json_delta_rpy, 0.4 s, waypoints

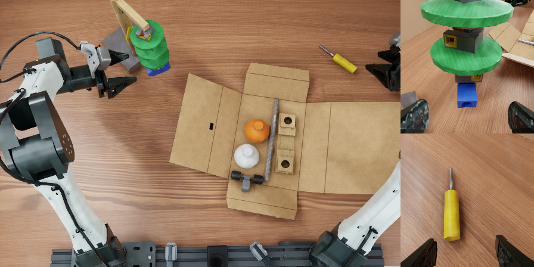R 485 -427 73, 61 57 -55, 69 -73 2, 50. L 460 221 120, 33 -91 -25, -94 -34 0, 58. Camera 20 2 890, 32 4 -95, -1 -100 -5

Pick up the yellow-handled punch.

{"right": {"position": {"x": 4.8, "y": 21.9, "z": -15.4}, "rotation": {"roll": 3.3, "pitch": -1.0, "yaw": 1.9}}, "left": {"position": {"x": 0.0, "y": 0.1, "z": 0.2}, "rotation": {"roll": -0.1, "pitch": 0.0, "yaw": 0.0}}}
